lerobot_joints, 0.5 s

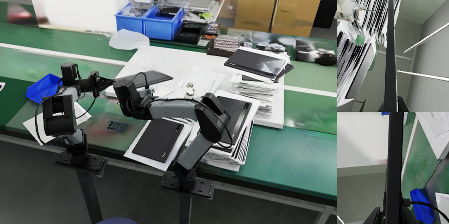R joints 78 67 47 2 49 102, 194 79 275, 87 46 -20, -17 -10 -98, 17. L joints 25 55 28 10 84 -89, 254 165 248, 52 -85 -3, 24 11 96, 5. Camera -739 -362 1007, 74 21 -64, 27 -96 0
{"right_j1.pos": 78.1, "right_j2.pos": 66.6, "right_j3.pos": 46.9, "right_j4.pos": 2.3, "right_j5.pos": 49.3, "right_j6.pos": 102.3, "right_grip.pos": 18, "left_j1.pos": 25.2, "left_j2.pos": 54.5, "left_j3.pos": 28.4, "left_j4.pos": 9.6, "left_j5.pos": 83.9, "left_j6.pos": -88.9, "left_grip.pos": 5}

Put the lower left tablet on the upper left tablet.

{"right_j1.pos": 78.2, "right_j2.pos": 65.4, "right_j3.pos": 46.0, "right_j4.pos": 3.5, "right_j5.pos": 49.2, "right_j6.pos": 102.6, "right_grip.pos": 0, "left_j1.pos": 25.1, "left_j2.pos": 54.6, "left_j3.pos": 30.4, "left_j4.pos": 13.3, "left_j5.pos": 85.4, "left_j6.pos": -87.6, "left_grip.pos": 0}
